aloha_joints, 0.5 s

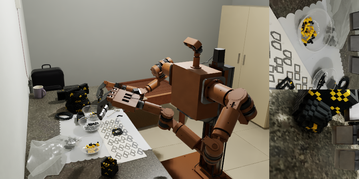R joints 65 -33 -93 -106 111 -53 -38, 437 -609 66, 32 39 -86, -28 91 31, 47, tips -132 -49 135, -162 -117 130, -120 -131 129, -98 -157 116. L joints -141 -68 -31 107 -157 31 -82, 564 27 252, -10 -33 -94, 99 9 -14, 75, tips -132 52 135, -168 137 128, -143 165 127, -116 189 115. Torso joints 433. Base. Head -9 43. Camera 1021 1280 868, -38 -86 -34, -91 41 0
[-2.467, -1.185, -0.546, 1.860, -2.747, 0.540, -1.429, 0.62, -0.132, 0.052, 0.135, -0.168, 0.137, 0.128, -0.143, 0.165, 0.127, -0.116, 0.189, 0.115, 1.138, -0.583, -1.618, -1.849, 1.943, -0.929, -0.671, 0.41, -0.132, -0.049, 0.135, -0.162, -0.117, 0.130, -0.120, -0.131, 0.129, -0.098, -0.157, 0.116, 0.433, 0.000, 0.000, 0.000, -0.149, 0.750]

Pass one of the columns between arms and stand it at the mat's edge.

[-2.467, -1.185, -0.546, 1.860, -2.747, 0.540, -1.429, 0.61, -0.131, 0.051, 0.135, -0.167, 0.137, 0.128, -0.143, 0.165, 0.127, -0.115, 0.189, 0.116, 1.147, -0.590, -1.629, -1.835, 1.927, -0.929, -0.651, 0.40, -0.132, -0.048, 0.135, -0.163, -0.118, 0.130, -0.121, -0.131, 0.129, -0.098, -0.157, 0.116, 0.433, 0.000, 0.000, 0.000, -0.149, 0.749]
